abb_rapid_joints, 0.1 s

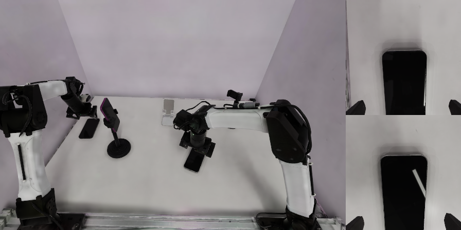R joints 51 119 91 -57 15 75, 291 -108 64, 23 -10 -97, -42 -91 0, 94. L joints 9 125 101 -49 4 5, 487 463 72, 29 -2 -96, 3 -100 3, 92. Camera -171 3 672, 75 0 -66, 1 -100 2
T_ROB_R: MoveAbsJ [50.8,119.0,90.5,-57.4,14.5,74.9], vmax, fine, tool0;
T_ROB_R: g_MoveTo 93.8;
T_ROB_L: MoveAbsJ [8.9,125.2,101.2,-49.1,3.8,5.3], vmax, fine, tool0;
T_ROB_L: g_MoveTo 92.4;

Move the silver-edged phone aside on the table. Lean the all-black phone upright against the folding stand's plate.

T_ROB_R: g_MoveTo 94.1;
T_ROB_L: MoveAbsJ [8.4,125.8,101.1,-49.7,1.7,4.5], vmax, fine, tool0;
T_ROB_L: g_MoveTo 93.7;
